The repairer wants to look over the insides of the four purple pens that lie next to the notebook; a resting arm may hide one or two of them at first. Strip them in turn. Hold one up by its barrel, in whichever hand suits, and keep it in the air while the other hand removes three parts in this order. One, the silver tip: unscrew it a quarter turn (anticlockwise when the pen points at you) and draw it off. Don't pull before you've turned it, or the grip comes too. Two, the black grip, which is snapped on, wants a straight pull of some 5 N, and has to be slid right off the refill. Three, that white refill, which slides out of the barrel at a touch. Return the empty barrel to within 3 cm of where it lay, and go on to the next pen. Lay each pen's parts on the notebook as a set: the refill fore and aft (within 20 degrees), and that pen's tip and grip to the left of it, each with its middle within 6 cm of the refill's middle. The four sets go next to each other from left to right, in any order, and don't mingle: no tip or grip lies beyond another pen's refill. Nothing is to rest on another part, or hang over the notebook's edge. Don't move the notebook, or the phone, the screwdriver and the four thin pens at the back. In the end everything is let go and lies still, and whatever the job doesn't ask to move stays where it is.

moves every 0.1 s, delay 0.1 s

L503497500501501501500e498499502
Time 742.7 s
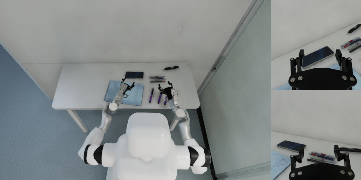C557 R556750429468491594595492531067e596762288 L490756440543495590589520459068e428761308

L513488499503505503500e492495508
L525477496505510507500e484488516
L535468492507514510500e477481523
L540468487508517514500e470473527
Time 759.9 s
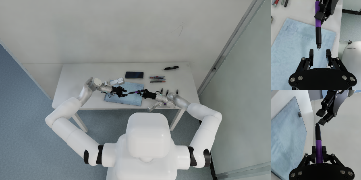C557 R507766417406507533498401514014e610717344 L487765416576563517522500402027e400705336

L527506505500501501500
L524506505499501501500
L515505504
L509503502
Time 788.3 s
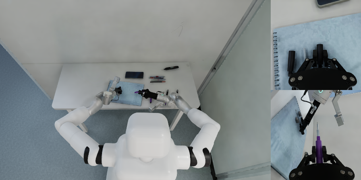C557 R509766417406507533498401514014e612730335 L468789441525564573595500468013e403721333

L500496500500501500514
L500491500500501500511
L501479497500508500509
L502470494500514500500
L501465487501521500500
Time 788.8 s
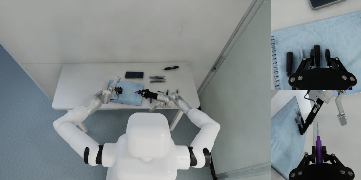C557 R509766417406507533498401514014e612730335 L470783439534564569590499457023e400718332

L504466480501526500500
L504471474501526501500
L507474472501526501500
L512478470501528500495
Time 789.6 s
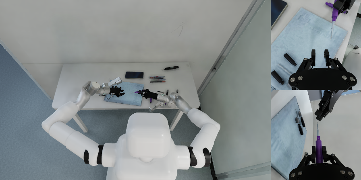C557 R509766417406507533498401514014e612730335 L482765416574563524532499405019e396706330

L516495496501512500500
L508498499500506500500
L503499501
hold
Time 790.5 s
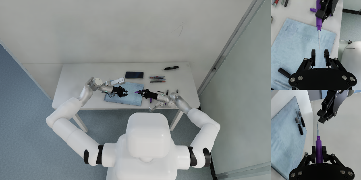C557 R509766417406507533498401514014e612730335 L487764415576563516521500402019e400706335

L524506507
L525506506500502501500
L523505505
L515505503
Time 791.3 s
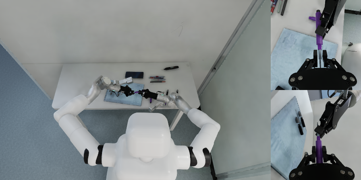C557 R509766417406507533498401514014e612730335 L499767417575564514519500402004e406708342

hold
L497500500
L494500499
L482500496
L472500494
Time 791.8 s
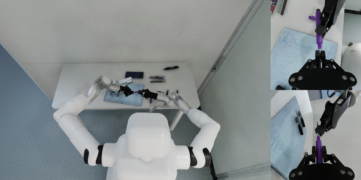C557 R509765417406506533498401514014e612730335 L496766417576564514518500402004e404707340

L463501492
L460501491
L468500493
L478500495
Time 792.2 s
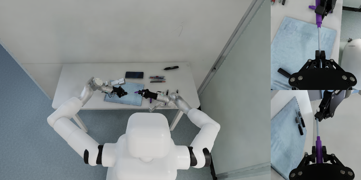C557 R509766417406507533498401514014e612730335 L483767414575564514519500402004e399706334

R503501501497503499490 L487501499500495500497
R506501501494507499490 L491502503500491500497
R512501500490513499490 L491506507499483500497
R516502500486518499490 L489508511500476500497
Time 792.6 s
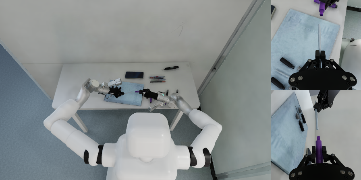C557 R512766419410511543499403523014e616730331 L478768417572564525532500405004e396706330

R518503499484520500490 L490512511500474500497
R516503498484520501490 L493514511499473499497
R517504498484521502490 L496517511499473499497
R517503498484521504490 L497519509500473500497
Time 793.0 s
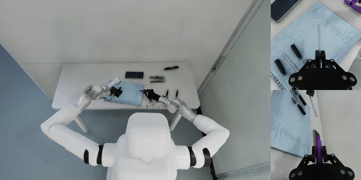C557 R521768421428522565511411543014e623729323 L474773424557564552567500426004e394709326

R517504497484521506490 L499521506499473500497
R517504498485521506490 L503521504499474499497
R517504499485521507490 L504522503500474499497
R517504500486521509490 L505523501500474499497
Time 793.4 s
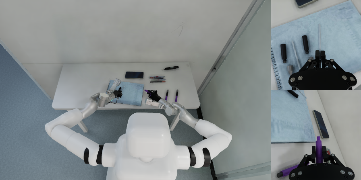C557 R529770421449533579535424555014e625732318 L471781428531563571591501460004e397716327

R517505500487521510490 L507522498499480499497
R517506499487521511490e494512494 L507520498499486499497
R517506500489522512490e492515493 L504514499499493499497
R517507501490522513490 L502510499
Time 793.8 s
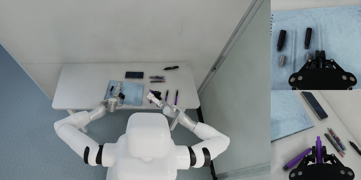C557 R538772422470541586564441550014e622737315 L473788427515564575598500480004e402723331

R515509499490521514490 L500504500
R517510500491522514490
R516511500493522515490
R516513500494522516490
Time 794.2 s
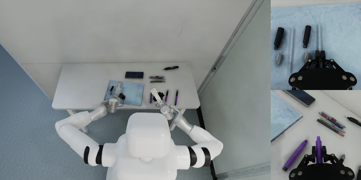C557 R545775422488547588587462532014e614747310 L473789427515564575598500481004e402724331

R516516500494522517490
R515516501496523517490
R512518500497523517490
R509521499498522517490
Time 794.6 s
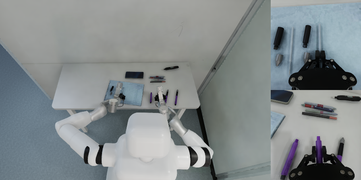C557 R551781423505550587599486502014e603756304 L473789427515564575598500481004e402724331

R506521499499517514490e477512492
R503521498499513510490e484507496
R501514499499507504490
R498510498
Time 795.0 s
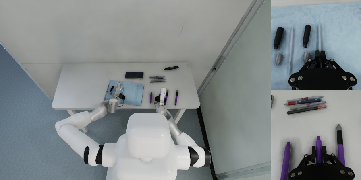C557 R553788423514552584599500483014e595761302 L473789427515564575598500481004e402724331

R499504500
R499502500
hold
hold
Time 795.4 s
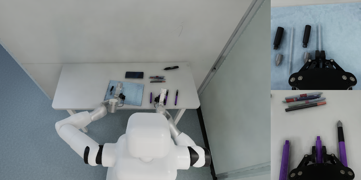C557 R554789423515552584599500483014e595761302 L473789427515564575598500481004e402724331

hold
R499496499500499501514 L500497500500500500514
R499492499500499501511 L500494500500500500511
R504479497499499500509 L500481499501500500509
R508469494498498500500 L499469499
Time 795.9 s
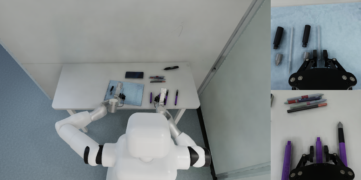C557 R554786422513553584599500484023e597760301 L473787427515564575598500481014e401723330

R519465488498497501500 L498460494
R528470481497496501500 L497457488
R528482482497497500500 L497466487
R521491486498498500500 L497477489
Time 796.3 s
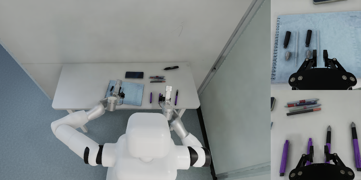C557 R562775416508557582599501489023e603758298 L472773423515564576598500481014e398719329

R510498492 L498490494
R504500497 L498495498
L499498500
L499498500
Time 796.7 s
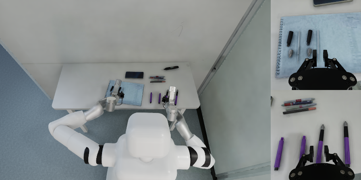C557 R565775414508558581600501490023e606757295 L472771421515564576598500481014e397717327

L499498500
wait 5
R500505503500501500500
R501510507500503500500
R502521511500505500500
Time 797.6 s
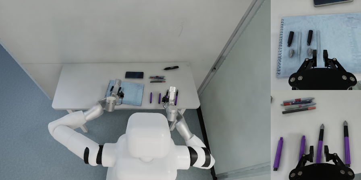C557 R565776414508558581599501489023e606757295 L472770421515563576598500481014e397717327

R503530514500507500500
R502532510499506499500
R500527505499504499500
R499516502
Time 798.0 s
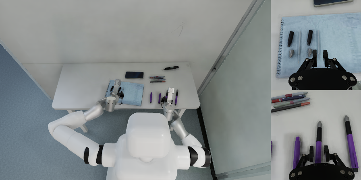C557 R566788419516558580598500480023e602759297 L472770421515563576598500481014e397717327

R499509501
R499503501
hold
hold
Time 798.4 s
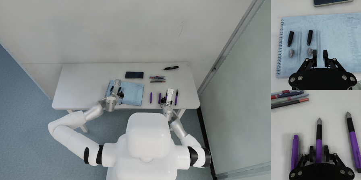C557 R566790419516558580598500480023e601759297 L472770421515563576598500481014e397717327

hold
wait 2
R500502499500500500476 L500500500500500500514
R500502499500500500476 L500500500500500500514
R500501499500500500486 L500500500500500500510
